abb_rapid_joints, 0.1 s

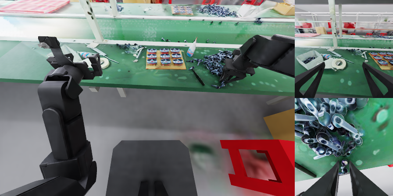R joints -70 59 82 -103 -91 -63 76, 524 -353 14, 0 0 -100, -34 -94 0, 26. L joints 3 -11 9 130 14 0 -48, 530 264 142, 100 -1 -8, -1 -100 0, 99. Torso joints 160. Base. Camera 217 27 368, 50 0 -87, 0 -100 0
T_ROB_R: MoveAbsJ [-69.6,59.4,81.7,-103.1,-90.5,-62.5,75.7], vmax, fine, tool0;
T_ROB_R: g_MoveTo 25.6;
T_ROB_L: MoveAbsJ [3.1,-10.8,8.5,129.8,14.1,0.3,-48.5], vmax, fine, tool0;
T_ROB_L: g_MoveTo 99.3;
Set_torso [160.0];
Set_base [0.0,0.0,0.0];

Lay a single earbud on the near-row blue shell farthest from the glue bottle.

T_ROB_R: MoveAbsJ [-69.6,59.4,81.7,-103.1,-90.5,-62.5,75.5], vmax, fine, tool0;
T_ROB_R: g_MoveTo 7.3;
T_ROB_L: g_MoveTo 98.4;
Set_base [0.0,-0.1,0.0];
